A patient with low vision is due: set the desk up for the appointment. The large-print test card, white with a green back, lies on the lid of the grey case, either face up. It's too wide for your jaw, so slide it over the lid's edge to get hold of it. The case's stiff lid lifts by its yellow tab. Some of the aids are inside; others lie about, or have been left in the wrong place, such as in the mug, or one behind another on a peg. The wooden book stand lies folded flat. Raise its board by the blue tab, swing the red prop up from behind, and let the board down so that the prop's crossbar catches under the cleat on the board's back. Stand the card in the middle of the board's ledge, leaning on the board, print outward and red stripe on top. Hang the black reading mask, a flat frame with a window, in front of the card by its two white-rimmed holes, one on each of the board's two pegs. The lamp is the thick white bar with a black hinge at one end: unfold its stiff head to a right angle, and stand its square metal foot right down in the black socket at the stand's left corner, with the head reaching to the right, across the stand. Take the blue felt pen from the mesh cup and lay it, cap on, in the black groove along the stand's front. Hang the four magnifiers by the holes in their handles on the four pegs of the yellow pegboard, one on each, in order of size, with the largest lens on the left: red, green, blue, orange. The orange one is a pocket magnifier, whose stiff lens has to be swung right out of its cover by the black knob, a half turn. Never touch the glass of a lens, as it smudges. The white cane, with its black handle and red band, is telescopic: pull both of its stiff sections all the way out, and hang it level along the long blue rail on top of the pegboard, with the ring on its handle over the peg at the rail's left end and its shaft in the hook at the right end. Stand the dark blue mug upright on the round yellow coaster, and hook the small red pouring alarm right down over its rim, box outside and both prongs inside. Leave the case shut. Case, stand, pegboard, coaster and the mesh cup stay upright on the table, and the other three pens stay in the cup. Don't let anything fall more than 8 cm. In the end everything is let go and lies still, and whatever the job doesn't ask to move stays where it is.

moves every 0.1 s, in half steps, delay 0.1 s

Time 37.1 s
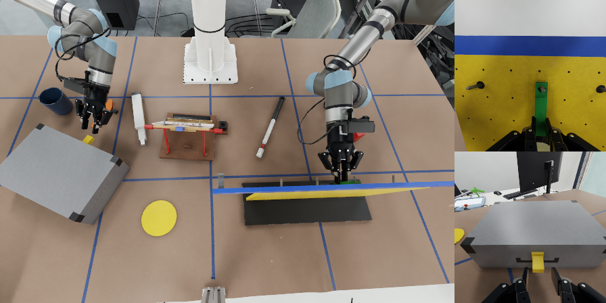C565 R378679346470562427407500538045 L594653297505541409400500494026

R483540449 L494470572500500500514
R488526463 L493466582
R493514478 L494474564
R497506488 L496482544
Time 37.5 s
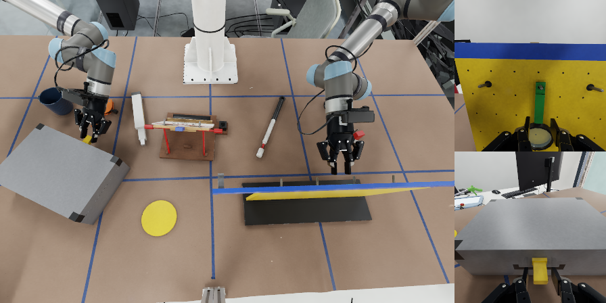C565 R376684341470562427407500538045 L594650304505540409400500494041

R498502494 L497490526
L497496512
L500500506
hold
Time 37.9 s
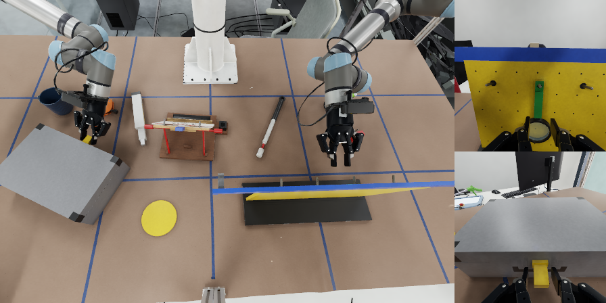C565 R376684340470562427408500538045 L593648308505540409400500494041

L500504496
L500504496
L500502494
L500502496
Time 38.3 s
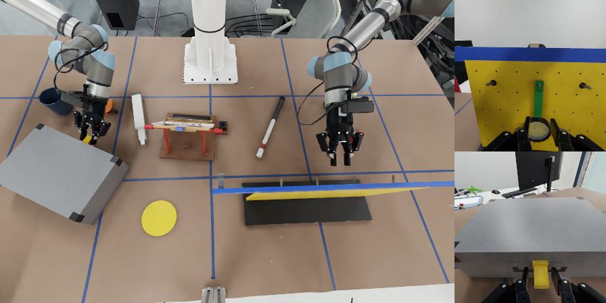C565 R376684339470562427408500538045 L593648309505541409400500494041

L500502496
hold
hold
hold
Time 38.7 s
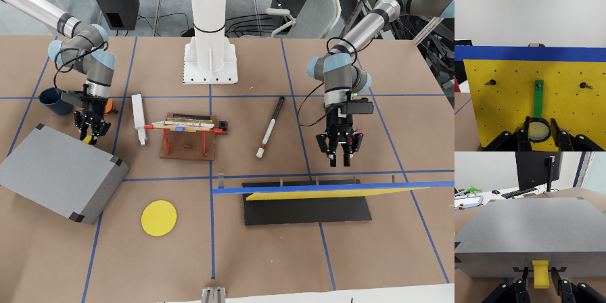C565 R376684340470562427408500538045 L593649308505541409400500494041

hold
hold
R500500500500502500460 L510502529504514494490
R500500500500502500460 L521506557509528490490
R500500500500502500460 L536512604515554483490
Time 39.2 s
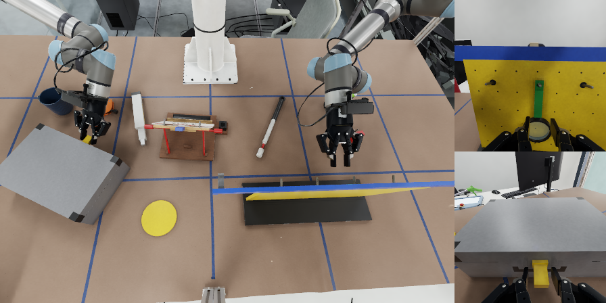C565 R376684340470561427408500538045 L594649309503541409400501497041

L550518643519574477490
R502490500502500498467 L560522674524590471500
R502482500506500498475 L567524696526602469500
R502458500514500495475 L571524708526608467500
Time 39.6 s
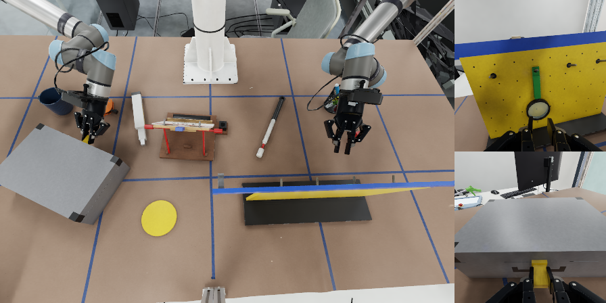C565 R376684340469562428408500539025 L599651323484549414403509523030

R502436498521498491475 L574524716526610467500
R500414494527498487490 L576526721526612465500
R499398490531498486490 L582528723526612465500
R495386484535498484490 L582528725528612466500
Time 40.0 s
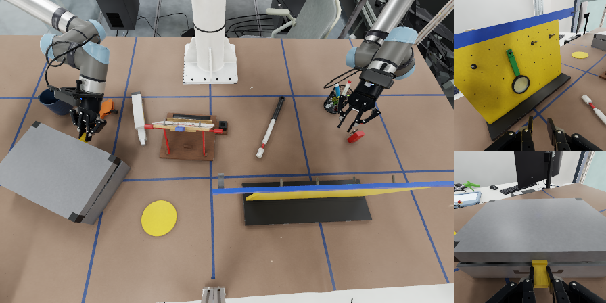C565 R376678340471568433408499539025 L608655348457562434425516564030

R493380478535500482490 L584528725528612466500
R490380471537500482490 L584528725528612466500
R486380465537500482490 L586528725530612466500
R484382459537500482490 L584526717528608468500
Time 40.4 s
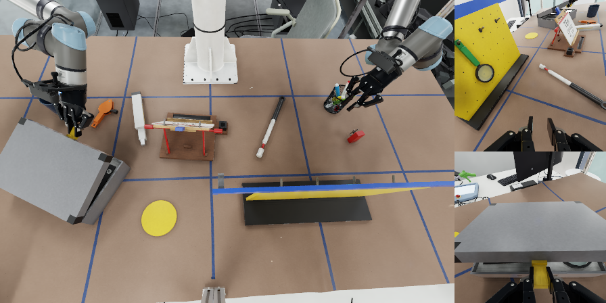C565 R375665337476579444408500539025 L617659374444576466465515592030

R481384453537500482490 L582526709528604469500
R479388447537498482490 L566518678523588475500
R477390441537498482490 L554512647521574481500
R474396434537498482490 L536506600515550489500
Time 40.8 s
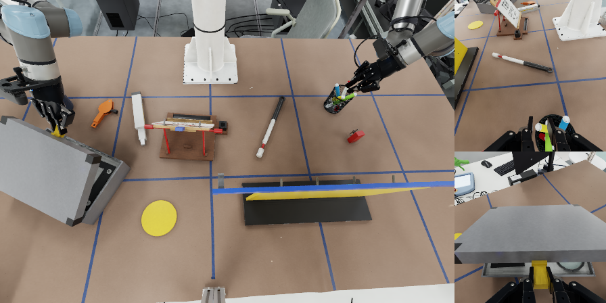C565 R373650331483590459408500539025 L628663401449586502513505599030

R472400430539500482490 L521502563510530493500
R470404424539500482490 L510500535506516496500
R468408420539500482490 L505500516502508498500
R465414414537500482490 L502500508
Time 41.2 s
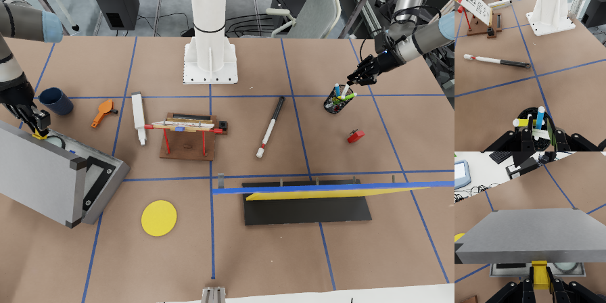C565 R370640324488596473408500539025 L631663408453587512525500597030

R463418410537500482490 L500500504
R461426406537500482490
R459430404537500482490
R460438400537500482490
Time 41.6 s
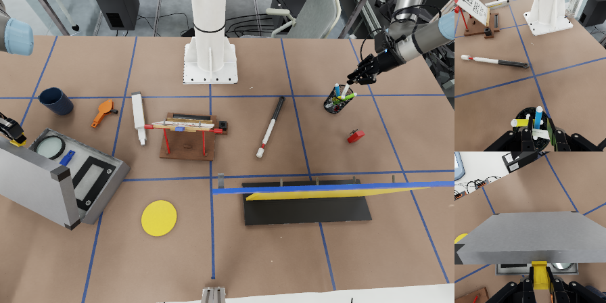C565 R365631314495599489408500539025 L631663409453587512526500597030

R458444397537500482490
R456452395539500482490
R454458393539500482490
R454466391539500482490
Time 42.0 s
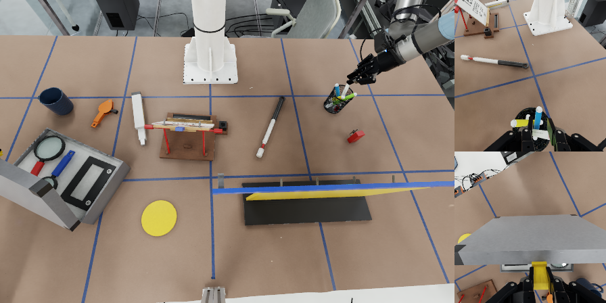C565 R360624301503600508408500539025 L631663409453587513526500597030

R452472391539500482490
R454482397535500484490
R457490401533498486490
R464494422527498489490
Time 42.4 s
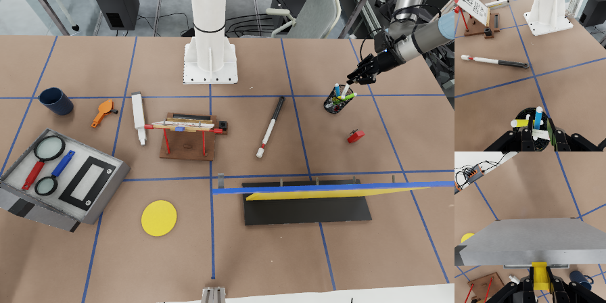C565 R355621289509597522408500539025 L631663409453587512526500597030

R471498438521498491490
R480498461512500495490
R487498475508500496490
R491498487
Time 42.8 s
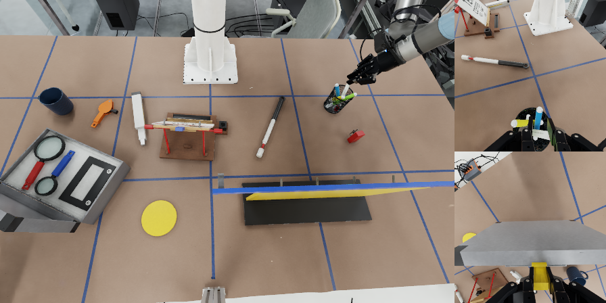C565 R352621281513594531408499539025 L631663409453587512526500597030

R494498492
R496498496
R496498498
R496498498
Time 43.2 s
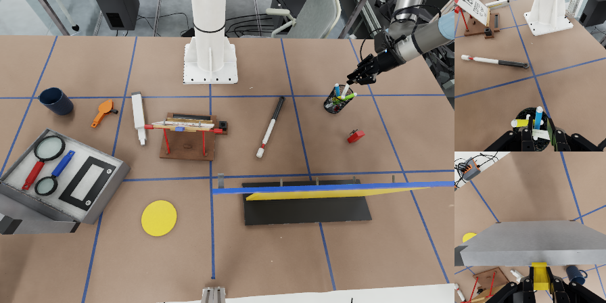C565 R351621280513594533408499539025 L631663409453587512526500597030

R496498498
hold
hold
hold
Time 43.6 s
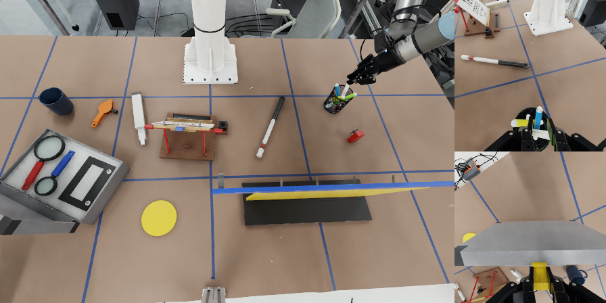C565 R351621280513594533408499539025 L631663409453587512526500597030

hold
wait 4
R502498500500500500515 L488524505498504498500
R502500500500500500515 L475548511496508496500
R498478494500500500515 L467566512496508496500
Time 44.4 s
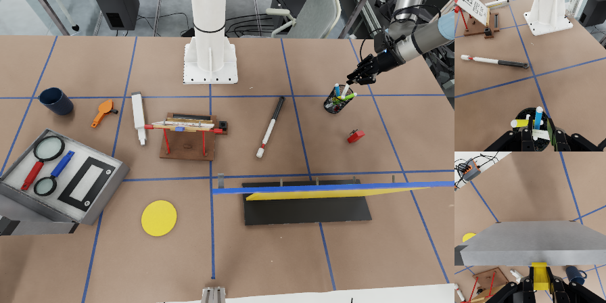C565 R351621280513594532408499539025 L630664409453588512526500596030

R495458486500500500515 L463576514496508496500
R493442482500500500513 L469560510
R491442481 L480540507
R491456487 L488522503
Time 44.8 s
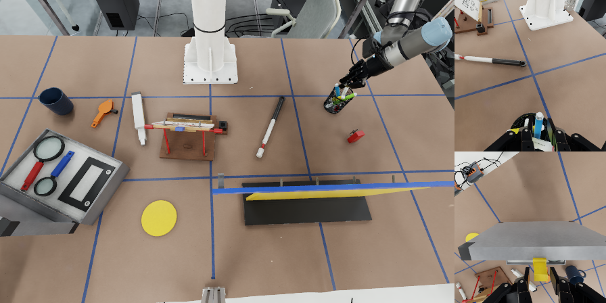C565 R350615278513594531408500539040 L626672411455589513530501595030

R494472492 L494512502
R496486498 L496506500
R498496500 L498504500
hold
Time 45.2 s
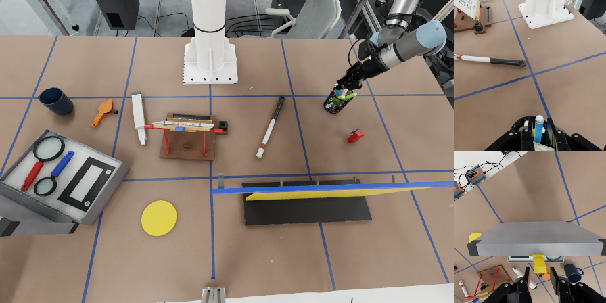C565 R350611277513594531408500539040 L626674411456589513530501595030

R498504502
R498506502
R500506502
R500506502
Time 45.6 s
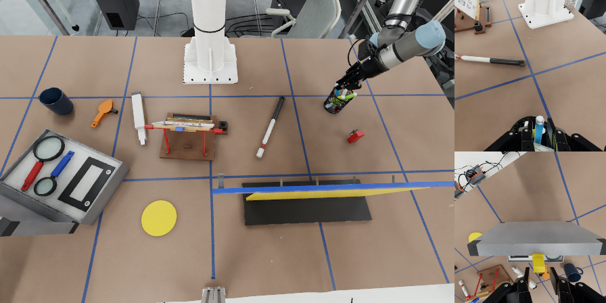C565 R350611277513594532408500539040 L625674411456589513530502595030

R502504502
hold
hold
hold
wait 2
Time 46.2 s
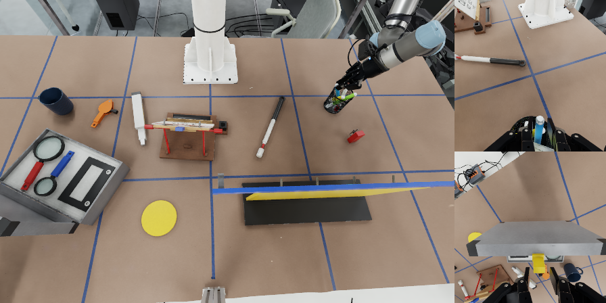C565 R350611277513594532408499539040 L626674411456589513530502595030

hold
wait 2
R497486522498496498500 L500498500500500500470
R494472544496490498500 L500498500500500500470
R489486584484484499500 L500498500500500500470
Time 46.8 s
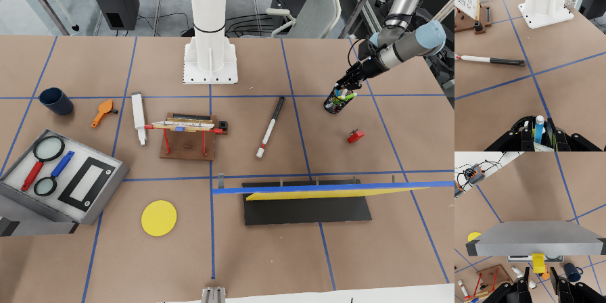C565 R350611278513594532408499538040 L626674411456589513530501595030

R482502615472478502500
R481552625458478508500 L500500500500500500483
R481596627449480511500 L500500500500500500486
R488636615445484513500 L486478505500500500486
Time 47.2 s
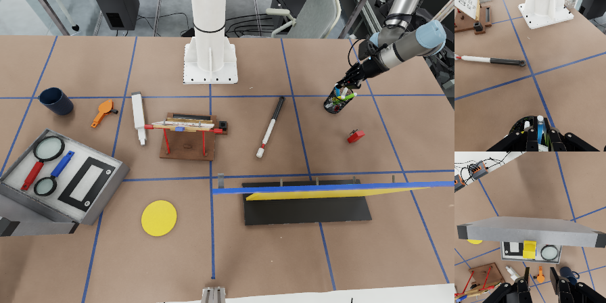C565 R348612289510597524405502531040 L626673411456589513530501595015

R490660604443488513500 L473456509500500500486
R491672594445490513500 L459432514
R491678588447492513500 L449416517
R485682583451492511500 L443406519
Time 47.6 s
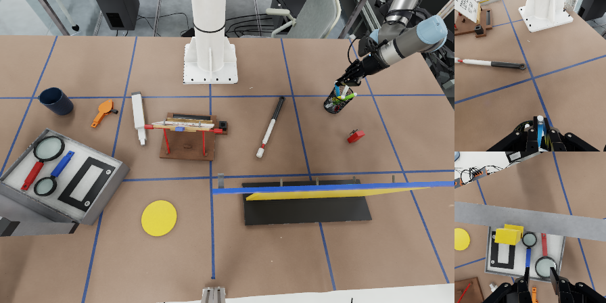C565 R346632302503600502403502525040 L623669412456589513530502595015

R482684579457494512500 L441402521
R478678575463494510500 L443392519
R474672571471496508500 L447384519
R477644559478496507500 L447376511494508500490
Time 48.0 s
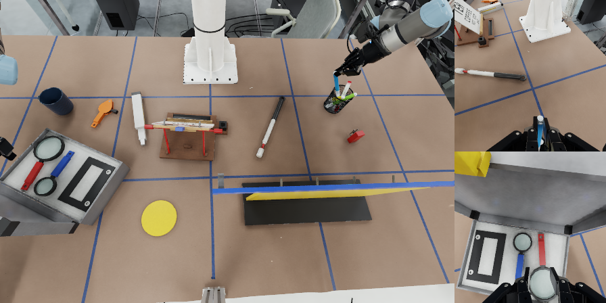C565 R343654311497599484402501522040 L616657414456589513530501595015

R477620547484498505500 L446370507488516501490
R484582531488498503500 L416414497474542501490
R489550519494500502500 L386460492460562502490
R493528510 L360506488448582501490
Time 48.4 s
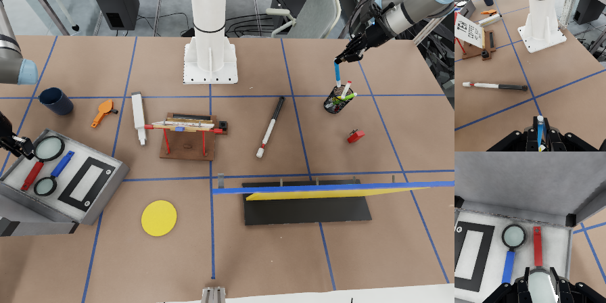C565 R341669318495597476402500520040 L609644415456589511537506593015

R498514504 L341536485440592501490
R498506500 L327552482436598500490
L321560480434600500490
L313564478434602500490
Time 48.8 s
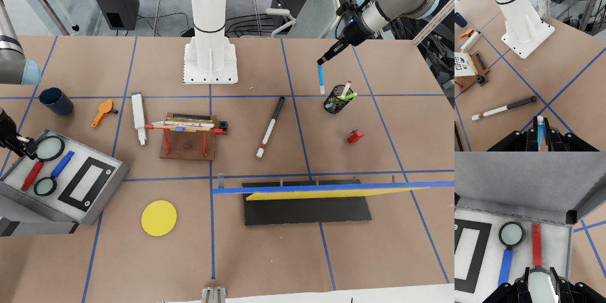C565 R341671319495597475402500520040 L591646413460591506567525570015

L309566475434602500490
L305566473432602500490
L301568471432602500490
L297570469432602500490
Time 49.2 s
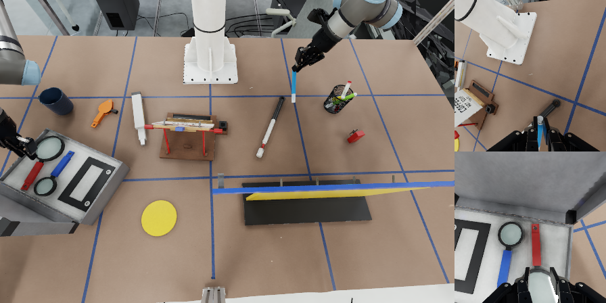C565 R340672318495597475402500521040 L569654410460592497588539526015

L298572467432602498490
L296572463432602498490
L296572459432602496490
L298572453434602496490
